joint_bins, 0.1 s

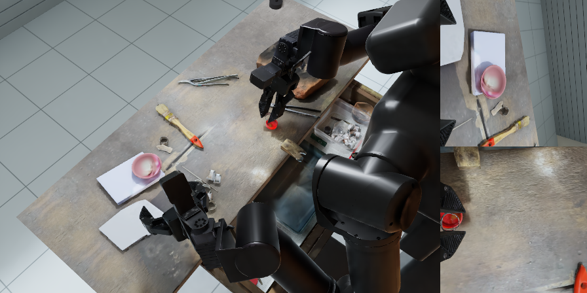R joints -44 -37 65 -126 26 80 81, 364 -78 52, 2 25 -97, 100 -10 0, 22. L joints 19 7 30 -152 -15 69 -57, 373 337 145, 78 -22 -58, -26 -96 1, 103. Camera -15 588 1026, 36 -42 -83, -76 -65 0

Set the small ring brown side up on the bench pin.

128 126 132 122 129 127 128 29 128 128 128 128 128 128 128 255
